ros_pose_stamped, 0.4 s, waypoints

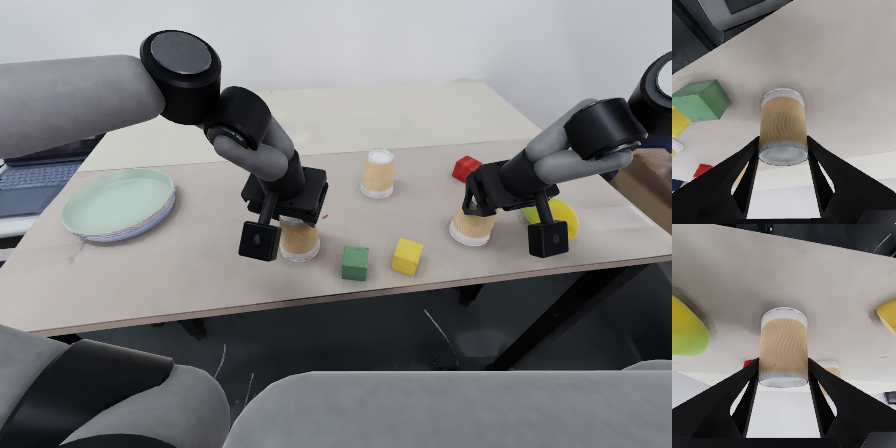R 433 -184 69, 41 10 -91, -25 97 -1, 55. L 403 125 72, 26 -6 -96, 25 97 1, 55. Base. Camera 65 61 406, 70 0 -72, 0 -100 0
right_pose: {position: {x: 0.4329, y: -0.1842, z: 0.0695}, orientation: {x: -0.126, y: 0.968, z: 0.022, w: 0.215}}
right_gripper: {position: 0.0554}
left_pose: {position: {x: 0.4035, y: 0.1246, z: 0.0718}, orientation: {x: 0.127, y: 0.983, z: -0.014, w: 0.134}}
left_gripper: {position: 0.0553}
base: {forward: 0.0000, left: 0.0000, turn_left: 0.000}

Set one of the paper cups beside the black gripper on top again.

right_pose: {position: {x: 0.4329, y: -0.1838, z: 0.0694}, orientation: {x: -0.126, y: 0.968, z: 0.024, w: 0.216}}
right_gripper: {position: 0.0506}
left_pose: {position: {x: 0.4036, y: 0.1233, z: 0.0714}, orientation: {x: 0.127, y: 0.982, z: -0.016, w: 0.136}}
left_gripper: {position: 0.0507}
base: {forward: -0.0002, left: 0.0001, turn_left: 0.000}
